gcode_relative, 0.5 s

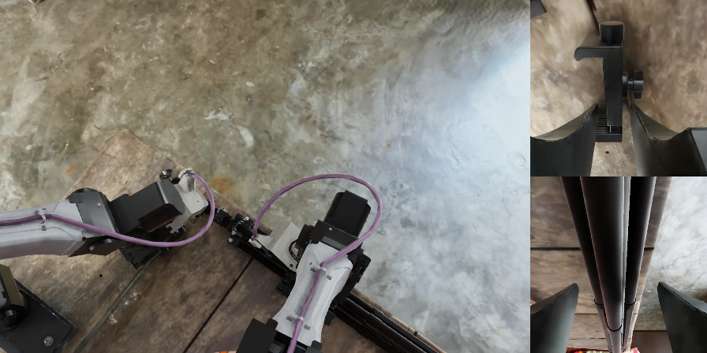R 336 -210 33, -1 -6 -100, 100 1 -1, 76. L 217 105 28, 29 -9 -95, -31 -95 0, 30. Camera 142 -196 1143, 25 18 -95, 58 -81 0

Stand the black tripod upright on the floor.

T1 G91 G1 X6.8 Y1.1 Z-11.7 A0.3 B-1.6 C0.0 S76.4
T2 G91 G1 X-8.1 Y4.6 Z37.2 A1.0 B1.9 C0.1 S29.6
